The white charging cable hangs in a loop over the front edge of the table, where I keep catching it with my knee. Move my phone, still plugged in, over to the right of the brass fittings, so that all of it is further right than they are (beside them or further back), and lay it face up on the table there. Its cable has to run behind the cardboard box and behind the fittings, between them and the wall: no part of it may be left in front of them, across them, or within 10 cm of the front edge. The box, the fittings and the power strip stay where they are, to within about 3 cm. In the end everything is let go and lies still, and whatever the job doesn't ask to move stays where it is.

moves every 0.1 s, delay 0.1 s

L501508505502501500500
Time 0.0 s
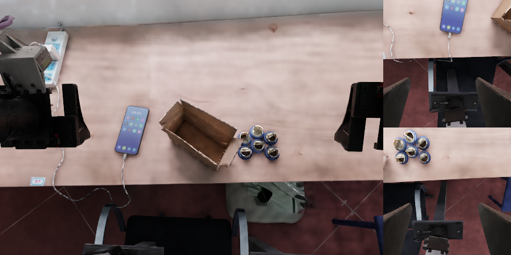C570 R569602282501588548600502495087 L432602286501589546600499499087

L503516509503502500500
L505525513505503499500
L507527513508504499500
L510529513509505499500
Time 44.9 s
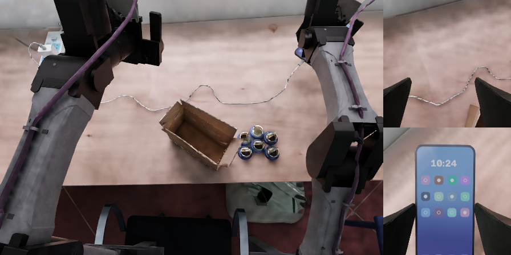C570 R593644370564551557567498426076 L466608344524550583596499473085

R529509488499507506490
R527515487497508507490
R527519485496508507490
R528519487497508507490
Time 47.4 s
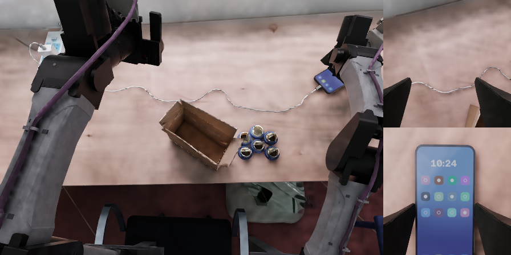C570 R613671358563568537551500414076 L466608344524550583596499473085

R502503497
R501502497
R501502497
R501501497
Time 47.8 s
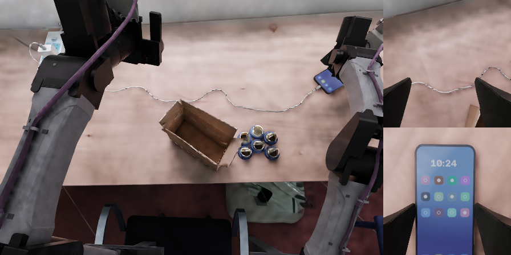C570 R613671358563568538551500414076 L466608344524550583596499473085

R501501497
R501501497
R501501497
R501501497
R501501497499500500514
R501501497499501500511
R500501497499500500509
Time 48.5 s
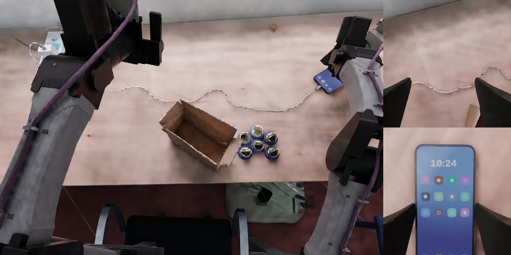C570 R614672358563568537551500414086 L466608344524550583596499473085

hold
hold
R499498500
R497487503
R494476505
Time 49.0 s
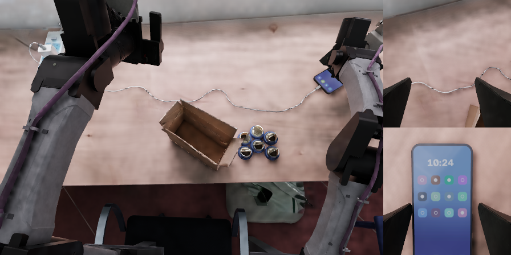C570 R614672358564568537550499414086 L466608344524550583596499473085

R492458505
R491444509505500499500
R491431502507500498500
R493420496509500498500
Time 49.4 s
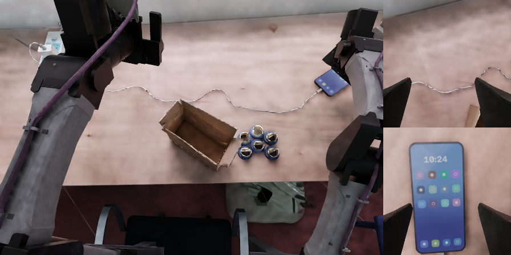C570 R613664353562572531550493414086 L466608344524550583596499473085

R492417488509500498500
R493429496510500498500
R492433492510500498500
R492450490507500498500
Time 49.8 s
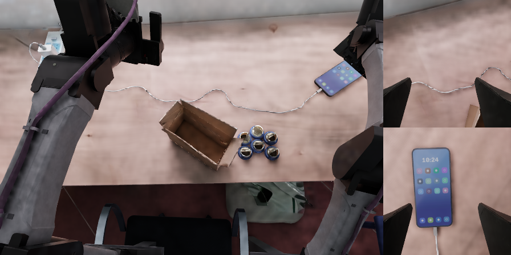C570 R611646348563570533550495414086 L466608344524550583596499473085

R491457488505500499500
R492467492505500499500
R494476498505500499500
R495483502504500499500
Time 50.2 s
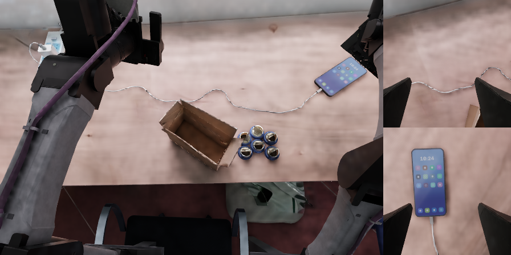C570 R610638344563570534550496414086 L466608344524550583596499473085

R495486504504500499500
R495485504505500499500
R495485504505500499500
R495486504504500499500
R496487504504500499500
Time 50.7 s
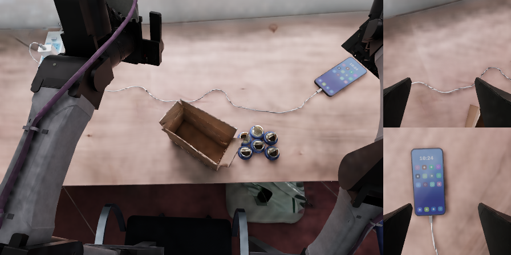C570 R610637344563569534550496414086 L466608344524550583596499473085

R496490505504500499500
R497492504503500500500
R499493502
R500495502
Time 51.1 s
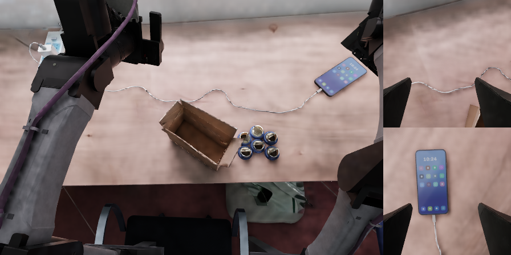C570 R609636345564568535550498414086 L466608344524550583596499473085

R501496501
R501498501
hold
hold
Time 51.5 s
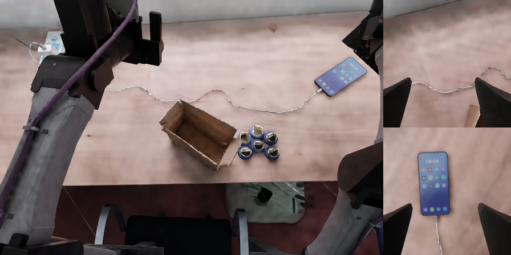C570 R609634346564568537550500413086 L466608344524550583596499473085

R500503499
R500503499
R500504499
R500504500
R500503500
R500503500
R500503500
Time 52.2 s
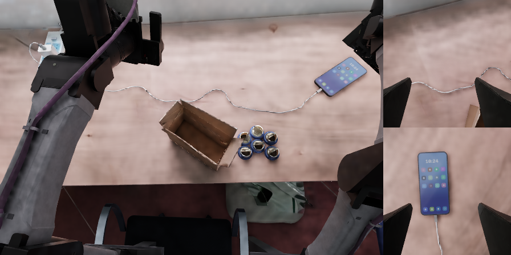C570 R609634345564568536550499413086 L466608344524550583596499473085

R500503500
R500503500
R500503500
R500503500
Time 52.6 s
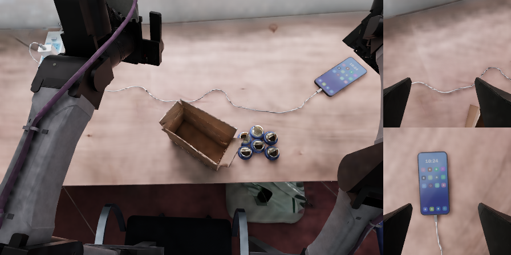C570 R609634345564568536550499413086 L466608344524550583596499473085

R500503500
R500502500
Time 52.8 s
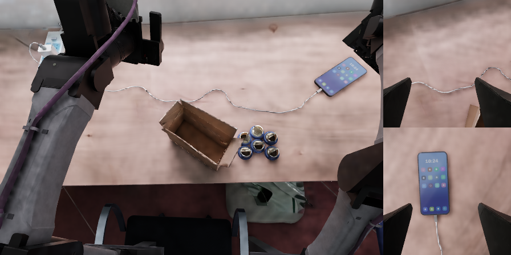C570 R609634345564568536550499413086 L466608344524550583596499473085

done
